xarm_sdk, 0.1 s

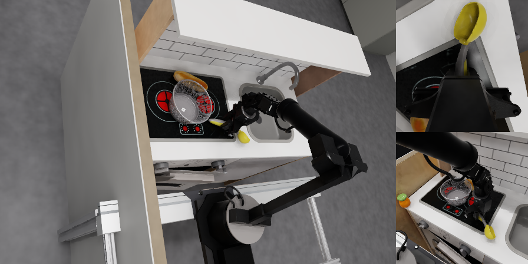R 264 -68 27, 1 0 -100, -90 43 0, 19. Camera 1 500 697, 28 -55 -79, -19 -84 52
arm.set_servo_cartesian([264.4, -68.3, 27.4, -179.8, 0.3, -115.5])
arm.set_gripper_position(284)

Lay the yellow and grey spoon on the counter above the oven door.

arm.set_servo_cartesian([260.1, -68.4, 45.5, -179.1, 0.4, -115.5])
arm.set_gripper_position(8)
